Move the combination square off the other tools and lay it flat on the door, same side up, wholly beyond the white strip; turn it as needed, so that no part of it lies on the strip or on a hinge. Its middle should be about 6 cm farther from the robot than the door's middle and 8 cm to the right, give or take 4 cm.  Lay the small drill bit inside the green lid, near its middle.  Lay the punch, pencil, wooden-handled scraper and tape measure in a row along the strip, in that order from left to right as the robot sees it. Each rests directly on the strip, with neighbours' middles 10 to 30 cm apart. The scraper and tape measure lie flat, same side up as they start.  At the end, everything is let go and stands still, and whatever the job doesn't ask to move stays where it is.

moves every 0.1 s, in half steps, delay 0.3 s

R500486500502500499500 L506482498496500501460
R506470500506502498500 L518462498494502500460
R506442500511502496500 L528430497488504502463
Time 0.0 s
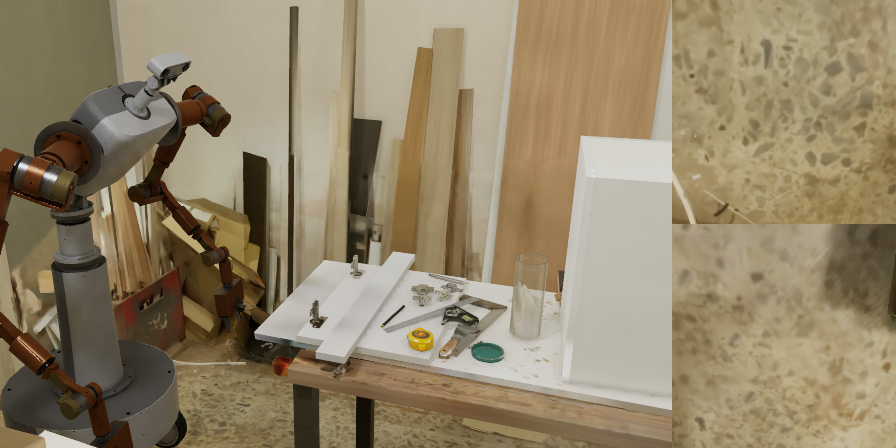C520 R358820627510599496471499404084e281702646 L407818846509599496474499403084e338692872

R508422499515500495500 L532404496485504505480e517470579
R508404498517500494500 L539386496480506504492e524466589
R508392498519500494500 L541378495478506505500
R508388498521500493500 L543374497478504505500
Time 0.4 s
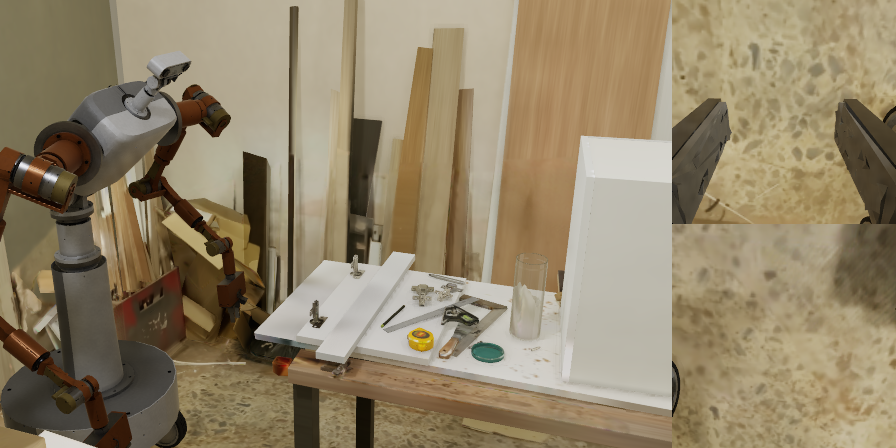C520 R359811629511599503471506404084e277699644 L410807844507599488474490404034e339689879

R508388498521500493500 L542374495478506505500
R508386498519502494500 L541374497479506507500
R506386498519502494500 L542372499479506507500
R506386494519500494500 L542372507480504504500
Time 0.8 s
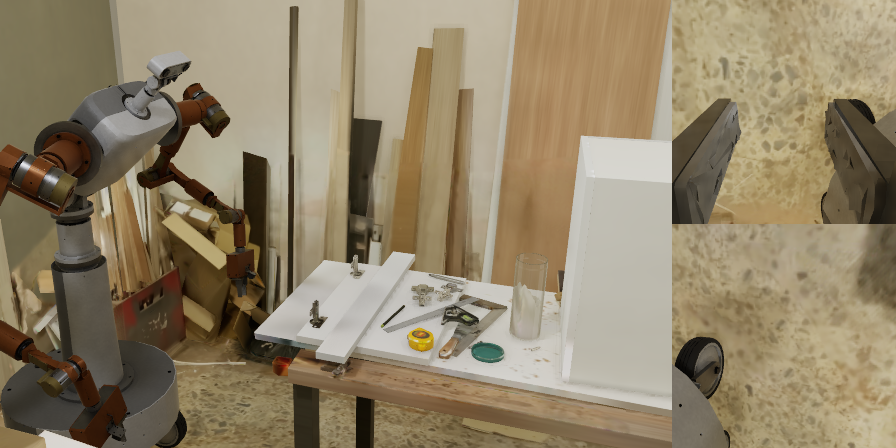C520 R360789629516597517473521406084e270694636 L418781842502596471473473408029e345682896

R505386490519500494500 L540374512482504504500
R504388486519500494500 L538376521483504506500
R503388482519500494500 L538376526483504506500e608360633
R501388477518500496500 L536378535485504507500e673244673
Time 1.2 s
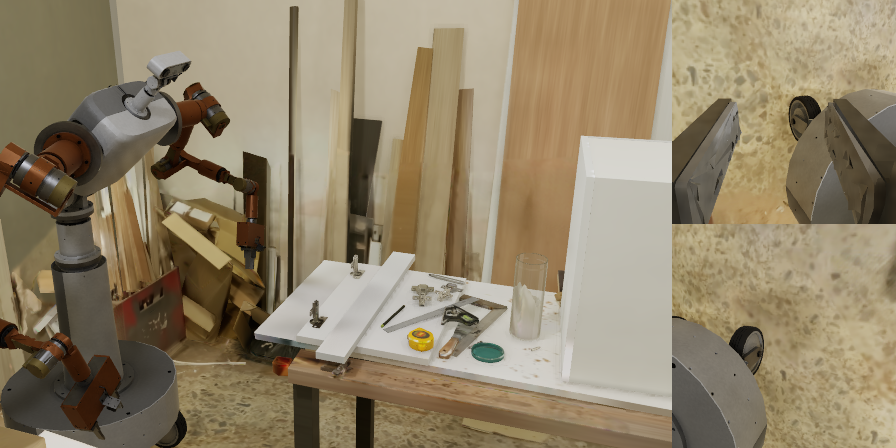C520 R361765628520593531474536410084e265689627 L425754842496590456473457414029e356671913

R500388475516500497500 L526380548492508507500e673222621
R498390469514500498500 L524384555494508506500e597290549
R495392466514500498500e498464429 L525386557494504506500e503388510
R493394460514498498500e498458427 L523386560492502507500e458448499
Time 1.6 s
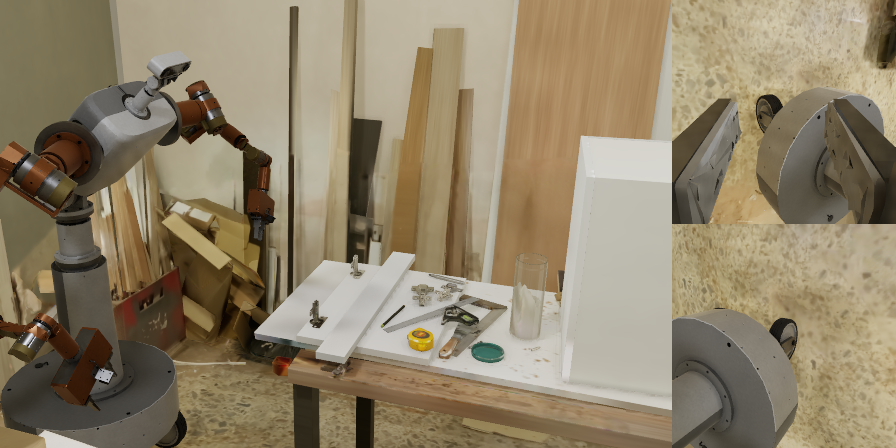C520 R361741625522587544476549416084e264684616 L433728848491582444475444421029e377638937

R492394456512498498500 L525388563492502507500
R493396452510500499500 L527390565492502507500
R490398451510500499500 L529390562491502505500
R490400449510498499500 L541390543495504504500
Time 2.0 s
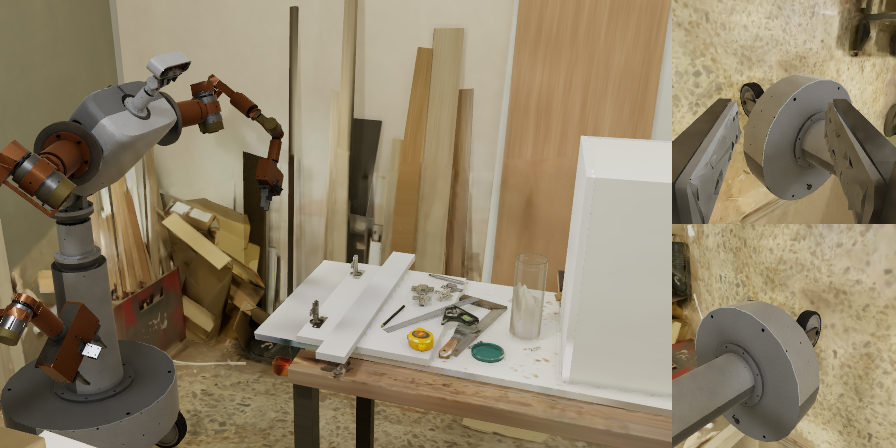C520 R359718617523581554477558422084e263676602 L439703859485578439476437426029e384611942

R489400447511498501500 L552390525501506504500
R495398447509500501500 L567420472510510499500e582486507
R505398450507502502500 L577452425517510495500e619496506
R533406464502502506500 L575484399520512491500
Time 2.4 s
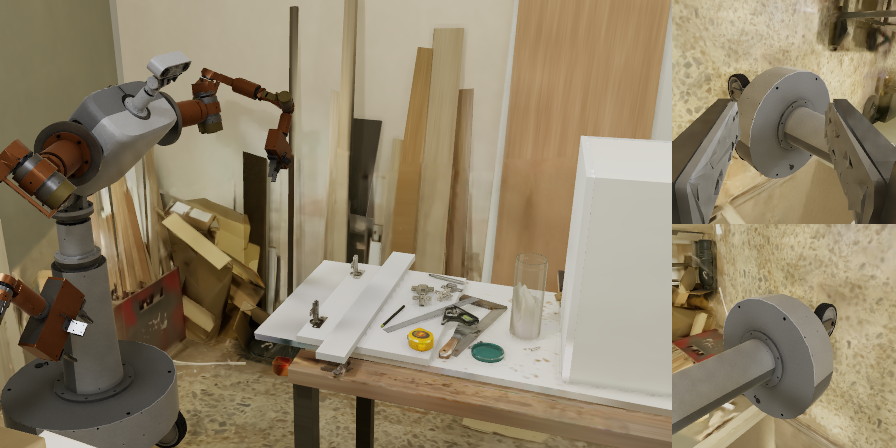C520 R357697607523576560478564427084e266668589 L446680871481574435478433429029e384604942

R556412478496504508500 L568506390522512491500
R582440501490506509500 L560516386522512491500e666482468
R601468520485508513500 L560518384522512489500e671486451
R605492533483508514500 L563514381521512487500
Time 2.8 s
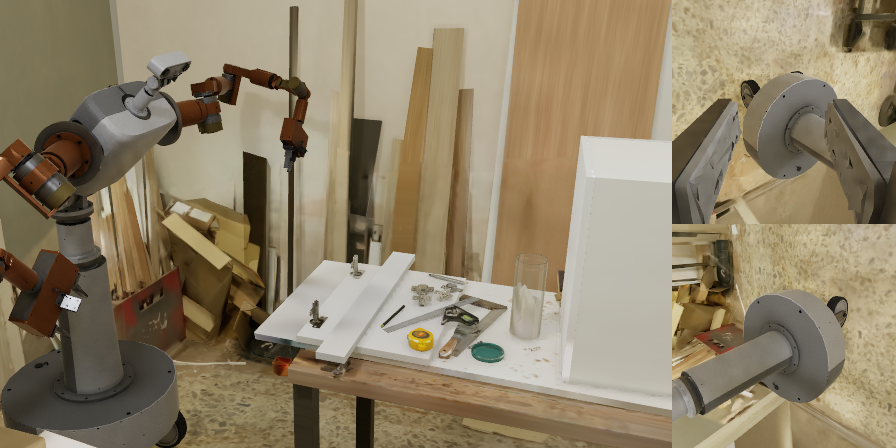C520 R361677599521575563474566430084e274657573 L461671856481582446474442423029e407599941

R603504538481506512500 L559514382522512489500
R601510541482506514500 L550514381520512489500
R603510540482506514500 L544514376520512489500
R603510540482506514500 L537514374518512490500
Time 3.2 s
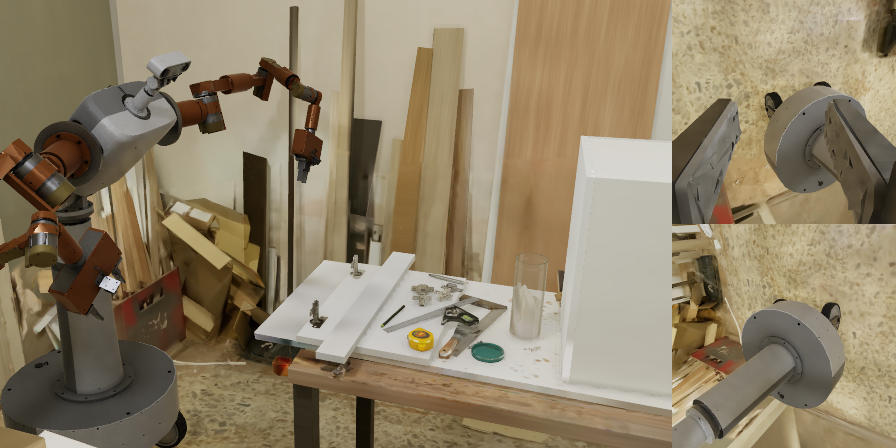C520 R381671603517582554463556426084e292640553 L474674831483590461466457416029e442593929

R601510541482506514500 L532510372516512491500e615436335
R602510543484508516500 L525508370514510491500e593434327
R603510545484508516500 L522500367513510489500
R601512545485506518500 L514504367514512491500
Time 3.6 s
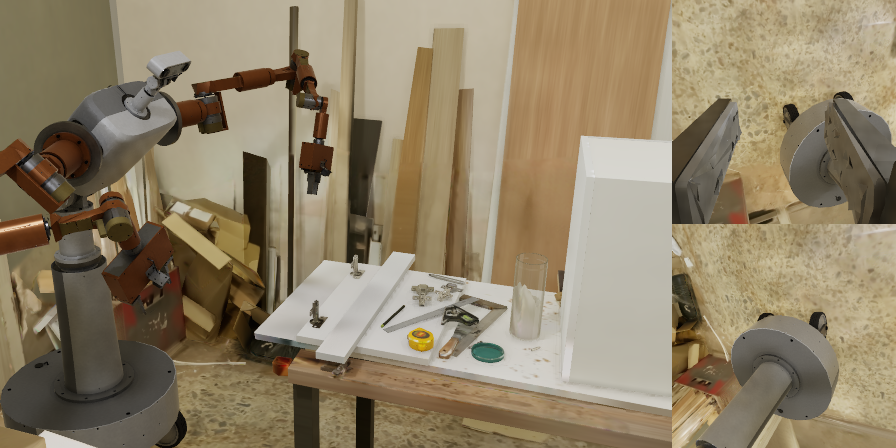C520 R403674612510590542454542422084e322611541 L483678806486596474459471413029e472583902

R601512545485506518500e673420568 L510504369512512492500
R603510547485506518500e662440578 L509504367512510492500
R603508546485506518500 L512504368512508492500
R601510547487508517500 L510504367510510493500
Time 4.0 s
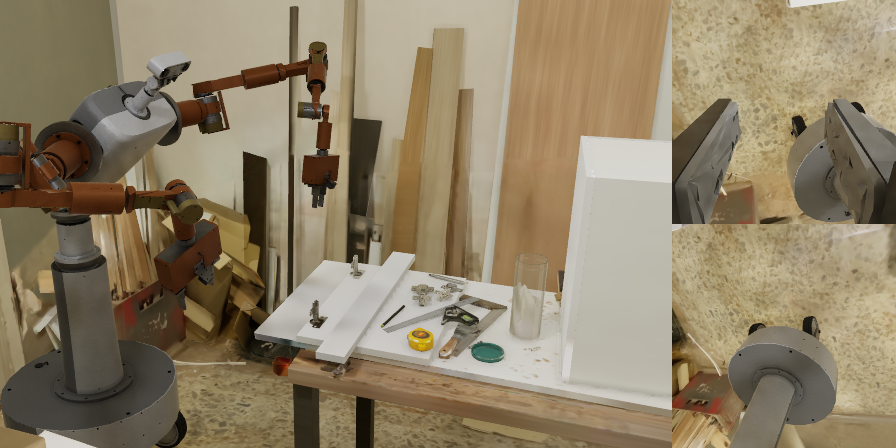C520 R424677621501595532444527421084e359588548 L487679779491598484453482414029e488574867

R601510545487508517500 L508504367510510493500e491496335
R587510541490506516500 L508506375510508493500e479496345
R575512537492506513500 L509504384510508493500
R552530523494504508500 L506524414508508493500
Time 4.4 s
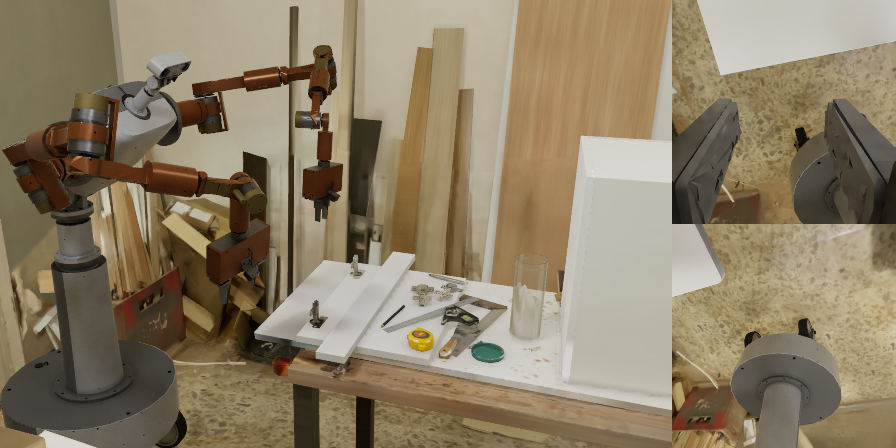C520 R446680629490597521437510423084e390581565 L490680751495600492449491415029e492573834

R531548517496502506500 L501546439507506496500
R513544508 L500548468
R504534501 L499544492e493510473
R502514499 L500524500e494496487
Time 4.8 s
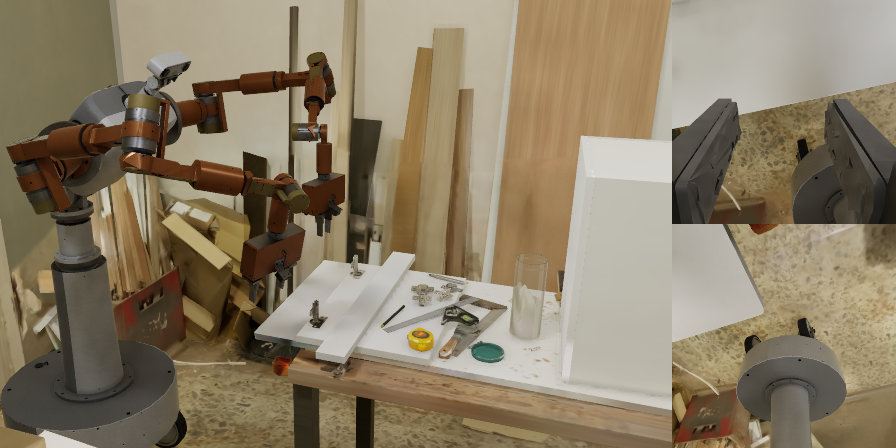C520 R459685636482597517434501425084e407584579 L492684730499600499445498416029e488576809

L502504499
R503496501
R503494501
hold
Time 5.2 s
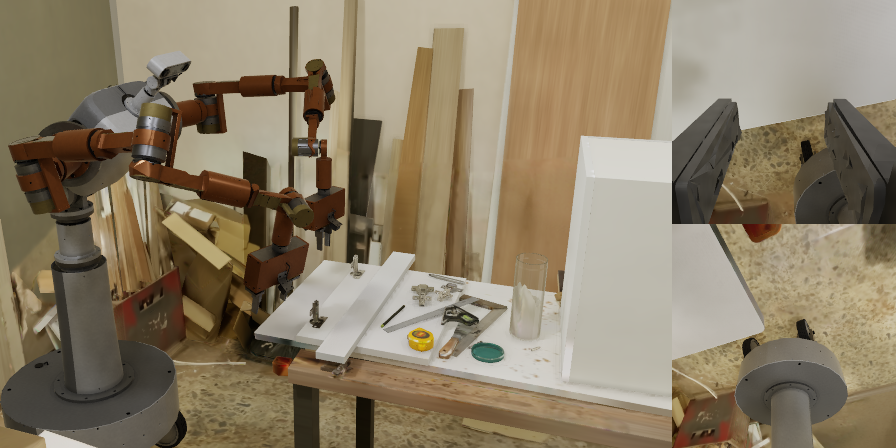C520 R460692637481597516434499425084e410588582 L492692729499600501445500417029e488580803

hold
hold
hold
hold
B505501500
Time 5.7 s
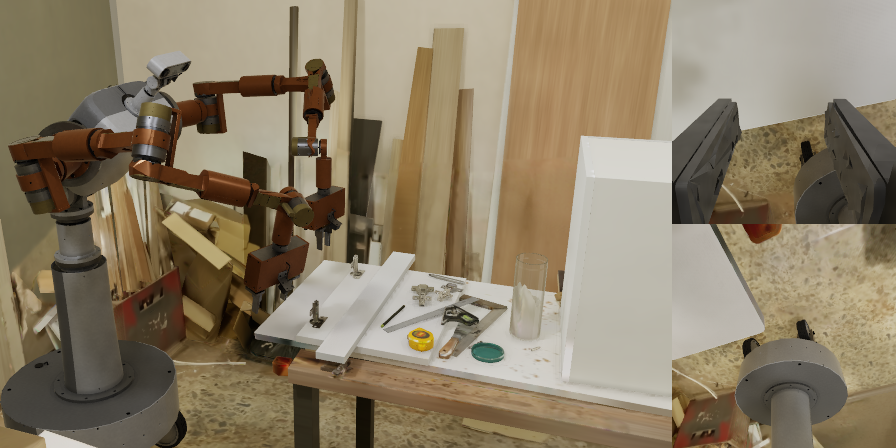C520 R460691637481597516434499425084e411588582 L492691729499600501444500417029e488579802

B510502500
B515503500
B518503500
B519504500
B519504500
B519504500
B519504500
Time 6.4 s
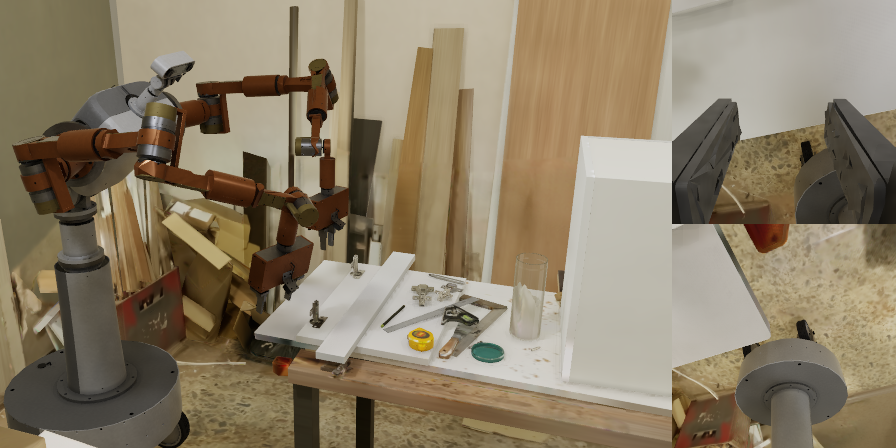C520 R463691636481597516434499425084e414588581 L495691728499600501444500417029e491579802

B519504500
B519503500
B519503500
B519503500
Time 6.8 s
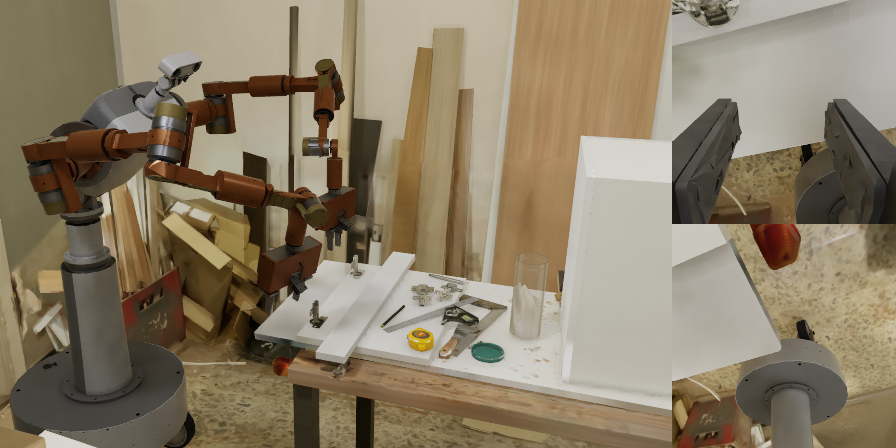C520 R468691635481597516434499425084e419588580 L500691727499600501444500417029e496579801

B519504500
B519504500
B519504500
B519504500
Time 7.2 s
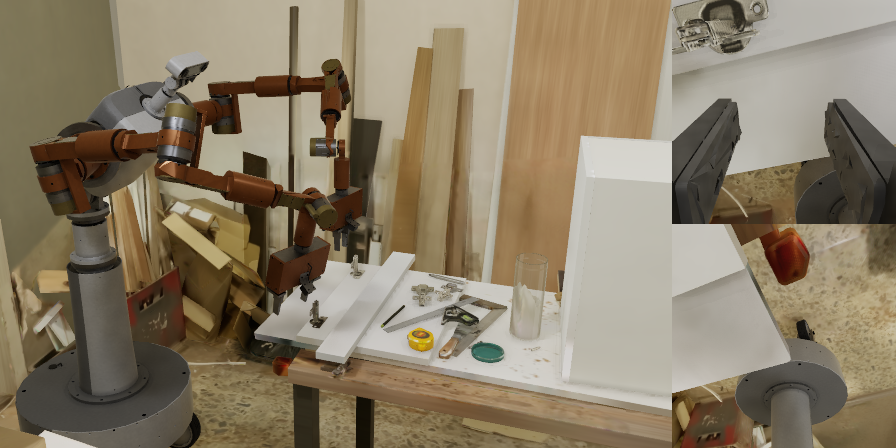C520 R473691634481597516434499425084e423588579 L505691726499600501444500417029e500579800

B519504501
B519504500
B519504500
B519504500
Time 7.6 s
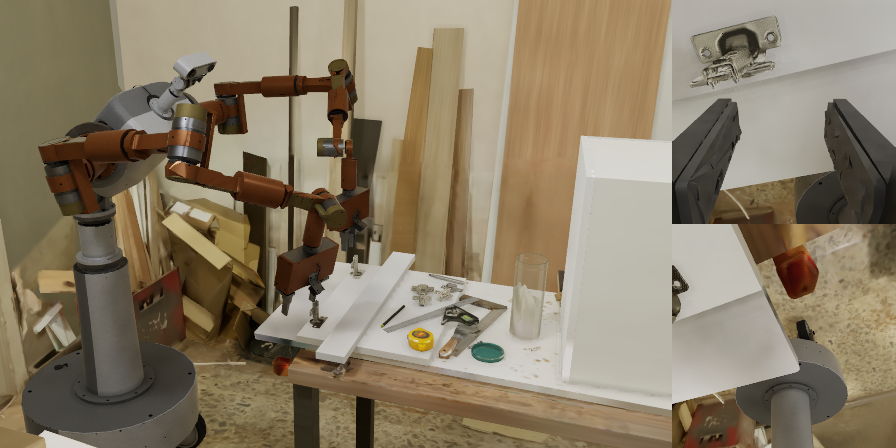C520 R478691634481597516434499425084e428588579 L510691726499600501444500417029e505579799

B519504500
B519504500
B519504500
B519504500
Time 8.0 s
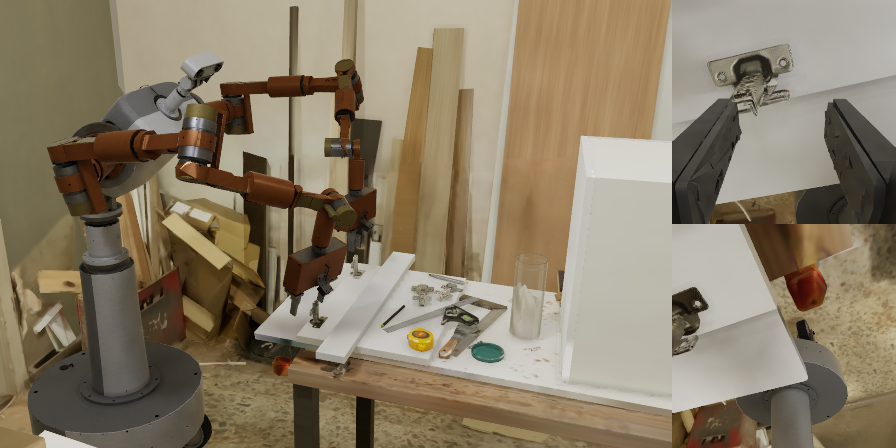C520 R483691633481597516434499425084e433588578 L515691725499600501444500417029e510579799

B519504500
B519503500
B519503500
B519503500
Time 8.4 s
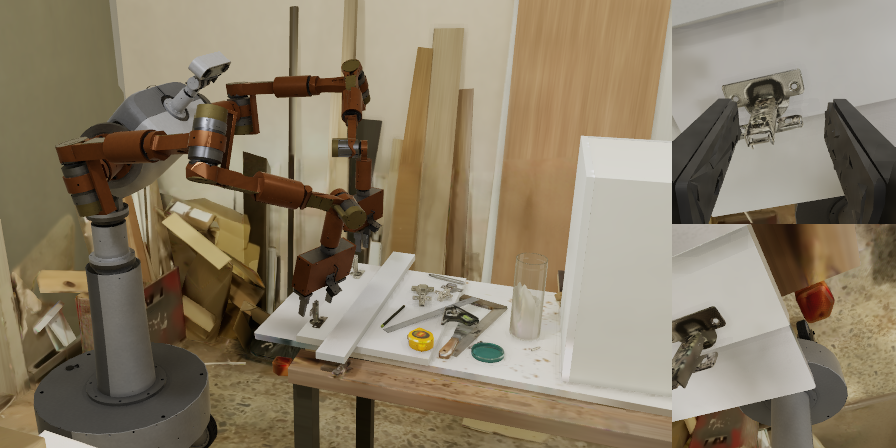C520 R488691632481597516434499425084e438588577 L520691724499600501444500417029e515579798

B519504500
B520504500
B520504500
B520504500
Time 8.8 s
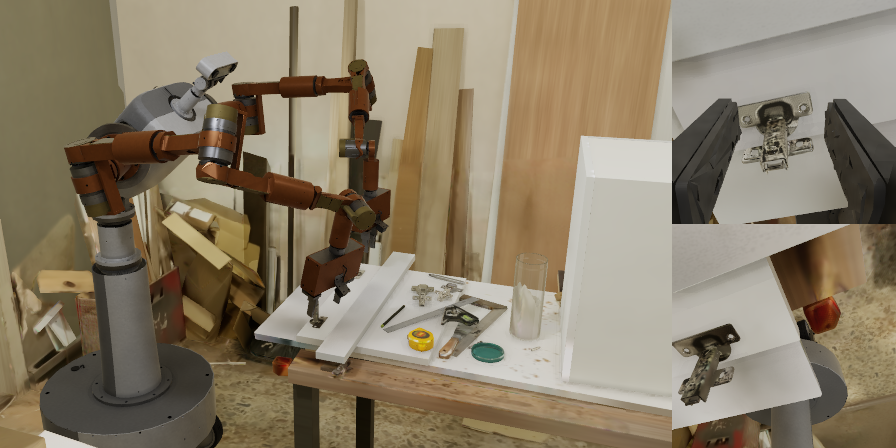C520 R493691631481597516434499425084e443588576 L525691724499600501444500417029e520579797

B519504500
B519504500
B519504500
B519504500
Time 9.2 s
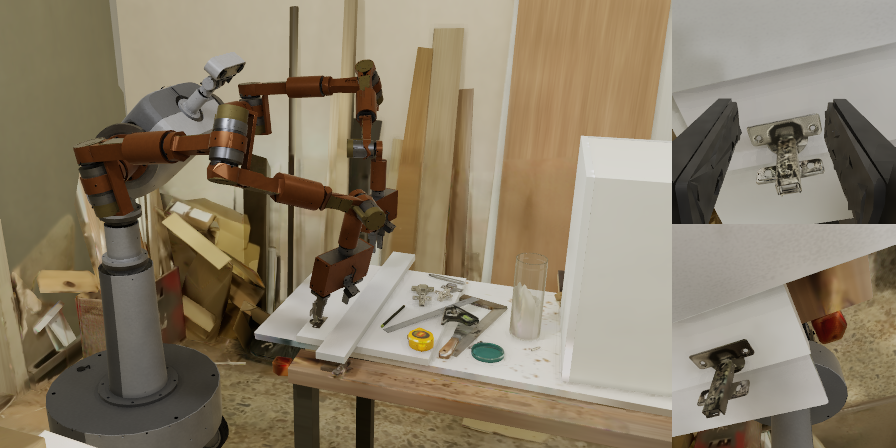C520 R498691631481597516434499425084e448588576 L530691723499600501444500417029e525579796

B519504500
B519504500
B519504500
B519504500
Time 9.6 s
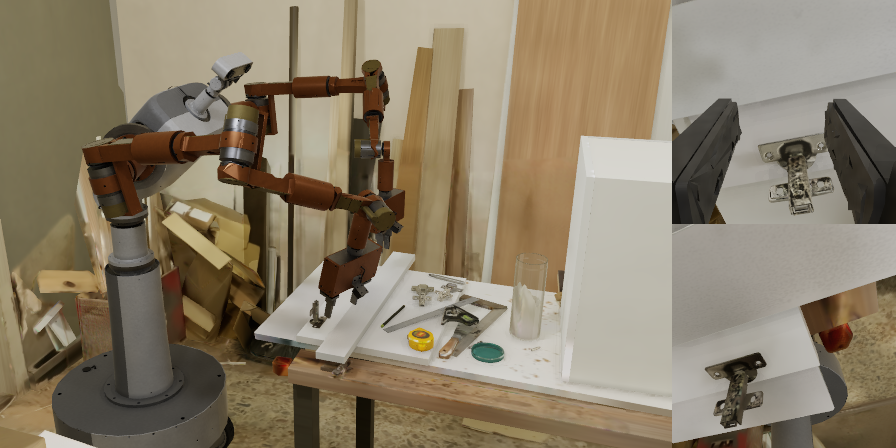C520 R503691630481597516434499425084e453588575 L535691722499600501444500417029e530579796

B519503500
B519503500
B519503500
B519504500
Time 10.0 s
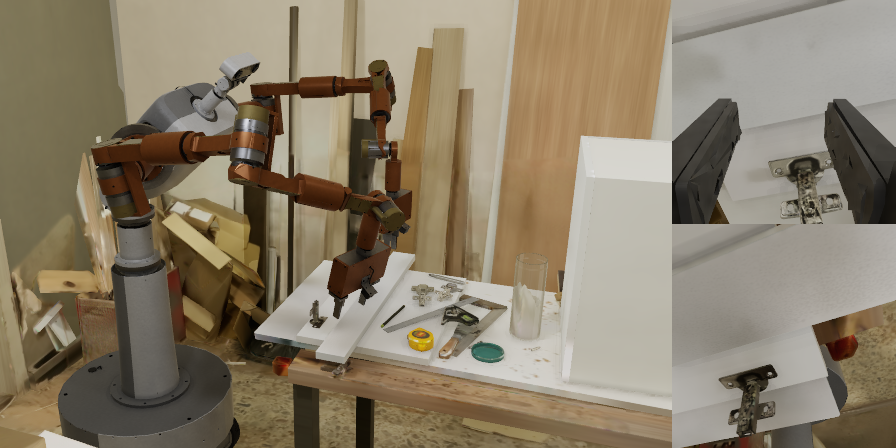C520 R508691629481597516434500425084e458588574 L540691721499600501444500417029e535579795

B519504500
B519504500
B519504500
B519504500
